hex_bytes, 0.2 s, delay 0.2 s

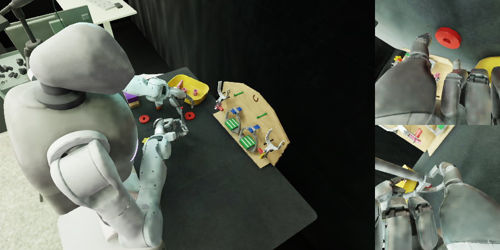R -27 827 672, 85 7 52, 51 9 -85, 64, tips -58 -60 202, -56 -139 201, -27 -79 96, -7 -82 91, 12 -87 82. L -10 887 828, 35 88 -31, 65 0 76, 67, tips -59 57 197, -59 136 198, -26 79 97, -7 82 92, 11 86 82. Camera 926, 0 78 63, 100 0 0

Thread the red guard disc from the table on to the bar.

800800800800800800C6680080080080080080080080080080080080080080080081080188880080080044B800800800800800800800800800800800800800800800
